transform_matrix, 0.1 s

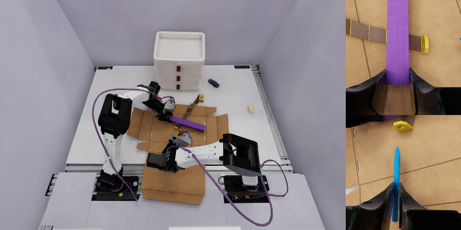R 182 48 54, 85 -7 -53, -33 -85 -41, 7. L 340 46 31, -28 -79 -55, -94 34 0, 30. Camera -117 27 853, 51 1 -86, 0 -100 -2
right matrix: 0.419 -0.327 0.847 0.182 -0.522 -0.850 -0.069 0.048 0.743 -0.413 -0.527 0.054; gripper: 0.007
left matrix: -0.183 -0.941 -0.284 0.340 -0.517 0.338 -0.786 0.046 0.836 0.003 -0.549 0.031; gripper: 0.030

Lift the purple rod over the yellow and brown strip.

right matrix: 0.360 -0.307 0.881 0.187 -0.505 -0.858 -0.093 0.040 0.784 -0.412 -0.464 0.060; gripper: 0.000
left matrix: -0.163 -0.940 -0.299 0.337 -0.514 0.339 -0.788 0.048 0.842 0.026 -0.539 0.033; gripper: 0.000
